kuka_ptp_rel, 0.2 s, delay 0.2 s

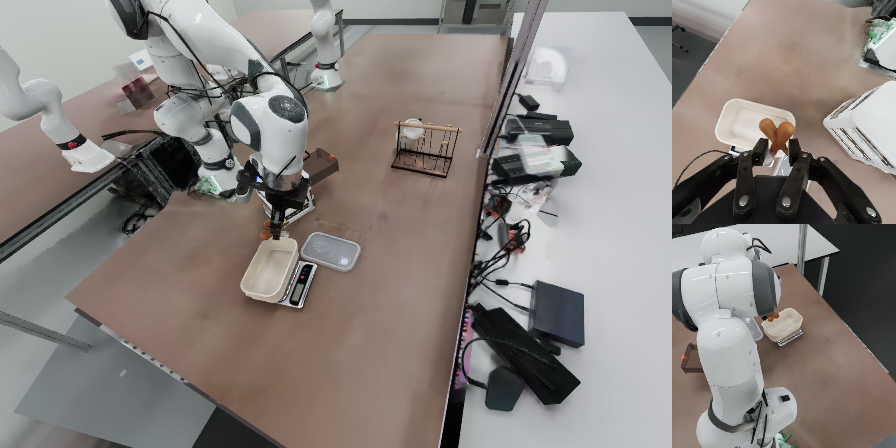R joints -7 14 -17 -114 -10 114 139, 473 -255 175, -29 -12 -95, -40 92 0, 33. Camera 880 -602 744, -34 56 -76, 91 41 -10

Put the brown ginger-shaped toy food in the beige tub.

PTP_REL {A1 -1.76, A2 2.21, A3 -0.81, A4 2.43, A5 0.89, A6 0.04, A7 -0.73}
GRIP(0.5)
